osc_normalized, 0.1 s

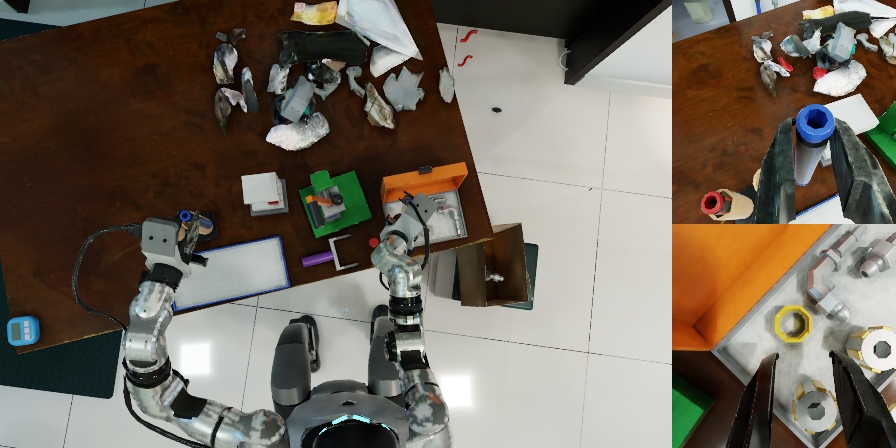R 377 -160 40, 46 -35 -81, -63 -78 -2, 31. L 379 248 305, 88 -23 -41, -25 -97 0, 18. Camera 261 5 1189, 10 -1 -99, -5 -100 0

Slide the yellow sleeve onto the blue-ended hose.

[0.012, 0.006, 0.002, 0.005, -0.009, 0.011, 0.19, 0.000, 0.000, 0.000, 0.000, 0.000, 0.000, 1.00]
